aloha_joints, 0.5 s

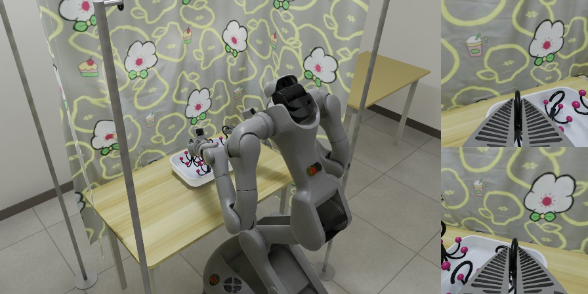R joints -82 -8 -9 -163 -2 -66 8, 455 -107 220, 86 27 -43, 30 -95 0, 10. L joints 77 14 3 -161 -13 67 -4, 470 104 220, 84 -32 -44, -36 -93 0, 9. Camera -831 1020 1286, 63 -53 -56, -64 -76 0
[1.349, 0.246, 0.052, -2.801, -0.218, 1.163, -0.064, 0.08, -1.437, -0.139, -0.154, -2.852, -0.037, -1.147, 0.141, 0.08]

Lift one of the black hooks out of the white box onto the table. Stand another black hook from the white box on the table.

[1.283, 0.138, -0.064, -2.757, -0.207, 1.219, -0.015, 0.00, -1.325, -0.037, -0.016, -2.786, -0.042, -1.207, 0.130, 0.00]
